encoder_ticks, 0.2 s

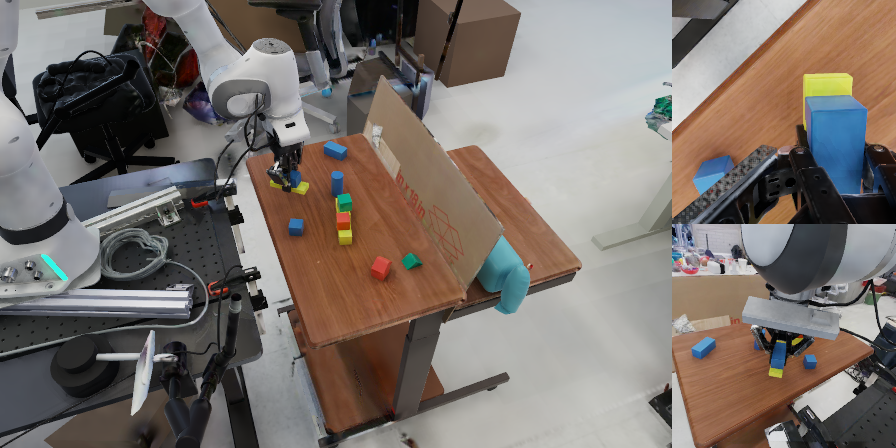R joints 29 27 -13 -136 14 164 43, 485 116 57, 1 -1 -100, 62 78 0, 30. Camera 346 -739 837, 19 65 -73, 96 -29 -1
2377,2360,1900,504,2213,3919,2532,30

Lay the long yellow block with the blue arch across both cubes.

2322,2309,1922,496,2171,3875,2376,0
